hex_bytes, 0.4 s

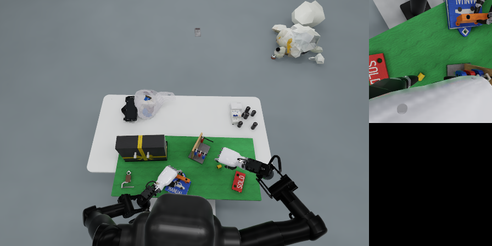R 208 1046 311, -31 94 -16, -85 -19 49, 39, tips -56 110 187, -62 171 204, -63 120 151, -83 124 141, -103 129 132. L -12 1180 272, 77 64 2, 36 -46 81, 19, tips 36 116 187, 39 173 198, 43 126 147, 64 131 139, 85 135 132. Camera 1286, 1 88 47, 100 -1 0

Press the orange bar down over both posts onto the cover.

8008008008008008008728008008008008008008008008008008008008008008008737AE87B805801800FFF800800800800800800800800800800800800800800800
